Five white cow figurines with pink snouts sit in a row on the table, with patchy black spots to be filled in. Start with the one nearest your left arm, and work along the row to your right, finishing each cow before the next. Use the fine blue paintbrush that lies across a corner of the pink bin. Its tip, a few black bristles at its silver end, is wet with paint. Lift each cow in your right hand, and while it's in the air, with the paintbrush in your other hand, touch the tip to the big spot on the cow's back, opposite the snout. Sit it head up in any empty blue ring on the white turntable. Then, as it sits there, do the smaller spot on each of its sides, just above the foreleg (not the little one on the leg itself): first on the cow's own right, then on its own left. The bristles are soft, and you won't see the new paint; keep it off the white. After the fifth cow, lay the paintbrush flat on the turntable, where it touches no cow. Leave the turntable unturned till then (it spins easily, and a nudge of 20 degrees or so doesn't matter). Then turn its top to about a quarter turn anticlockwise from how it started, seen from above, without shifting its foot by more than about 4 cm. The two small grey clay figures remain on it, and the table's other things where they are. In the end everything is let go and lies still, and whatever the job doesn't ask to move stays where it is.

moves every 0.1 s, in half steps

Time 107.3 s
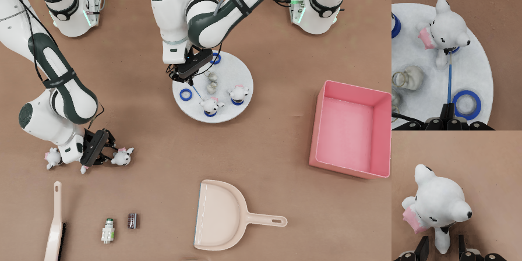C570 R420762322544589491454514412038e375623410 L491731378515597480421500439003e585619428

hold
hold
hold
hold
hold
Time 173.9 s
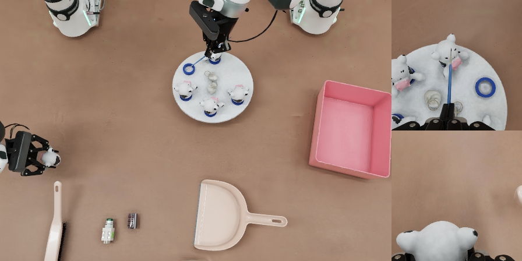C570 R372749315553585504493509401053e362624408 L507708391469594484451499587003e613596464

R565380575508498506490 L531484504496558507497
R598364598507496507490 L525484505497552505497
R626364617507494507490 L512484511496540502497
R637370629507494507490 L500484517499532502497
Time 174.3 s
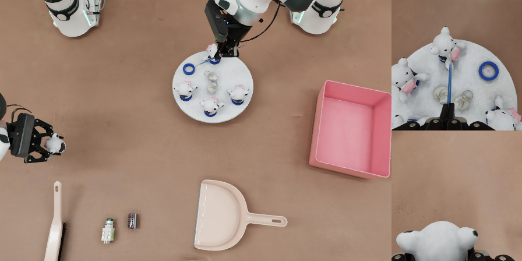C570 R387729323554584506496510401053e366612421 L514708388464593489472500596003e616596467

R637404633507494507490 L488484521501522503497
R629434631506496509490 L484484520502514501497
R624474624503498509490 L481484521502510501497
R621498618502498511490 L481484521503508499497
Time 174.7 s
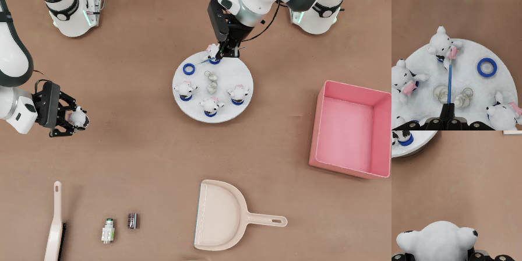C570 R410716340554584510500511401053e369602437 L515708389463593490477501597003e616596467

R621510613503498509490 L480484518503508499497
R624512610502498508490 L480484518503506499497
R625508604501498506490 L481482514
R629504602 L486486507
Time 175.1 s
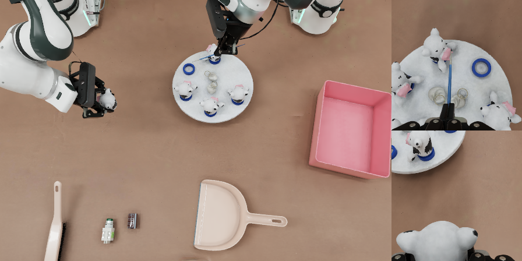C570 R431718356551585512504512401053e372599446 L513706391464593492480501598003e617595468

R630500600501500503490 L490490500
R631498598 L495498497
R631498598501500503490 L498502496
R633498597501500503490 L498506496
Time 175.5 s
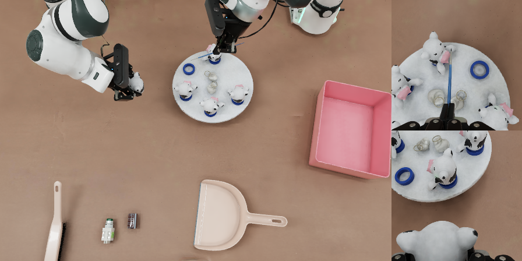C570 R452718370550586514507512401053e375598451 L513705391463593492480500598003e617595468

R628498593502500501490 L486512495
R624498588500500500490 L473516494
R596500569 L458522491
R572502551 L446528487
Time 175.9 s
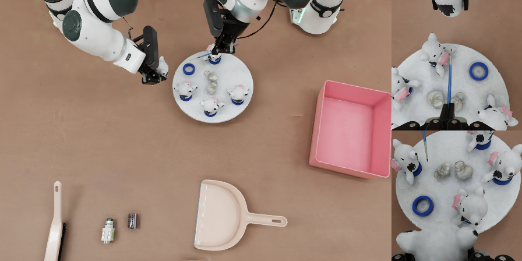C570 R471717384550585515510512401053e378597454 L511706391463593493480499598003e616596467

R540504527 L451528486
R518506510 L461524486
R506506499 L473518487
R502506497 L483512489
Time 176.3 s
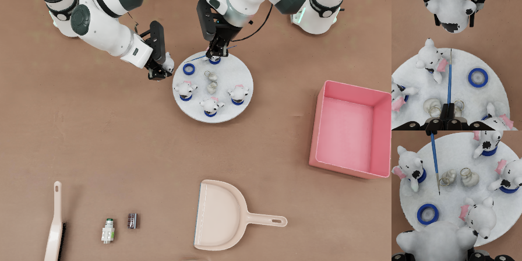C570 R474717386550585515509511401053e379597454 L507708391463593494480498598003e613596462

R501506498 L488508489
R501506498 L490506491
R503506499 L490506491
R503506499 L490508493
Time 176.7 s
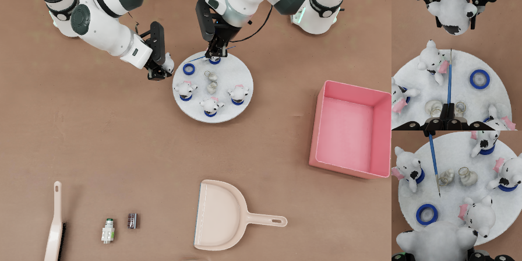C570 R474717386550586514507512401053e379598454 L506708390463593493480500598003e613596462

R503504499 L493508496
L496506495
L501502496
L502500497
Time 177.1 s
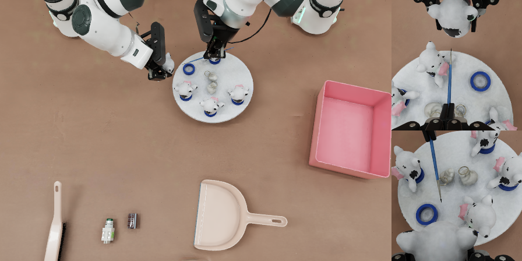C570 R474718386550586514507512401053e379598454 L505709390463593493480500598003e612597460

L502498497
hold
hold
hold
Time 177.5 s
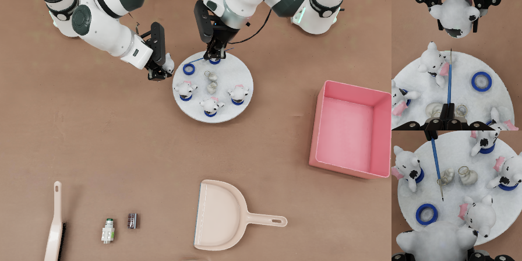C570 R474718386550586514507512401053e380598454 L505709389463593492480500598003e612597460

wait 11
L496500499
L489500498
L476502493
L462504491
L462506491
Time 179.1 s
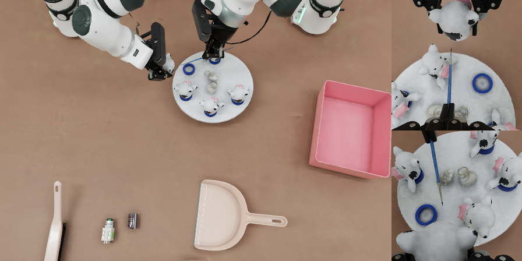C570 R475718386550586514507512401053e380598454 L503708389464593491480501598003e611597460

L468510493
L478510493
L485508494
L489506495
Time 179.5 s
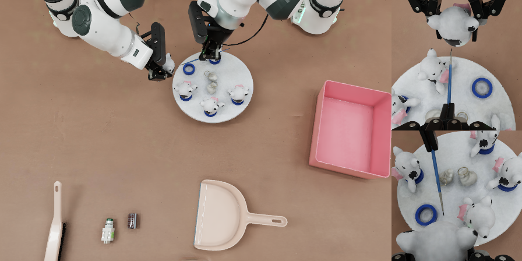C570 R475718386550586514507512401053e380598454 L501709389464593492480500598003e610597457

L491504496
L492504497
L492504497
L494502498
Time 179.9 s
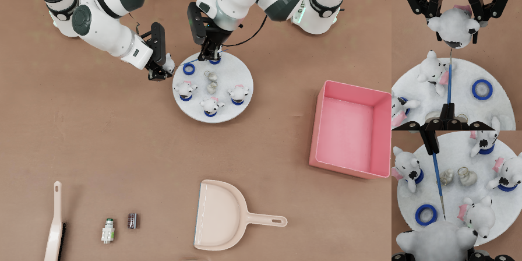C570 R475718386550586514507512401053e380598454 L500709388464593493480500598003e609598456

L497502498
hold
hold
L496500499
L491502499
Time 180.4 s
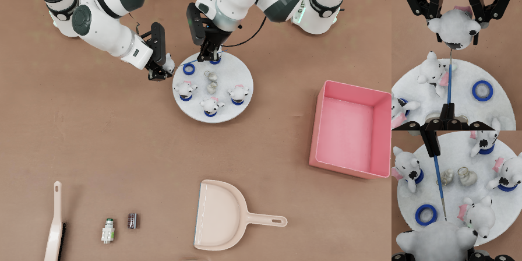C570 R475718386550586514507512401053e380598454 L500710388464593493480500598003e609598456

L491502499
L490502500
L494502501
L496500502
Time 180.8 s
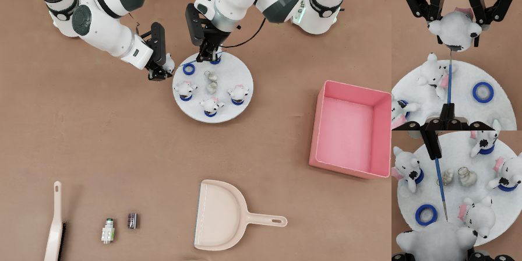C570 R475718386550586514507512401053e380598454 L499710388464593493480500598003e609598455

hold
hold
hold
L498500503
L497500501
L497500501
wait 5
L509498504
L523496506
L553488511
L584480518
